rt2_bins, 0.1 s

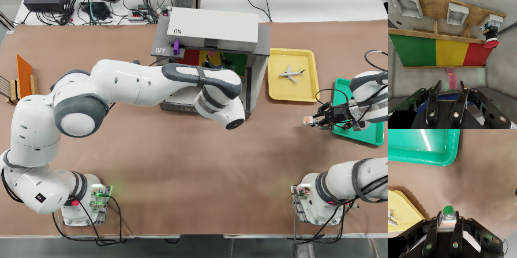R 306 -544 79, 7 52 -85, -98 17 3, 37. L 519 -62 285, 97 14 -22, -14 99 1, 52. Camera -88 16 1042, 35 1 -94, 0 -100 -1

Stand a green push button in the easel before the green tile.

0 134 134 136 123 130 132 254 117 126 130 128 128 128 98
